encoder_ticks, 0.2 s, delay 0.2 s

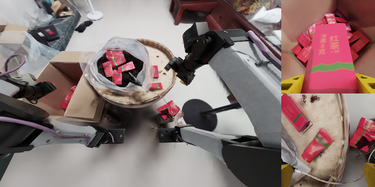R joints 6 80 79 -70 3 47, 298 -183 632, 32 -1 -95, -62 -76 -20, 84. L joints 58 102 72 -27 10 14, 260 574 534, 43 36 -83, 66 -75 2, 52. Camera 33 12 990, 41 -2 -91, -2 -100 1
2120,2963,2942,1256,2077,2580,84,2711,3210,2869,1741,2167,2206,52

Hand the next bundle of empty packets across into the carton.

2120,2963,2941,1256,2074,2580,84,2711,3440,2856,1946,2104,2149,48
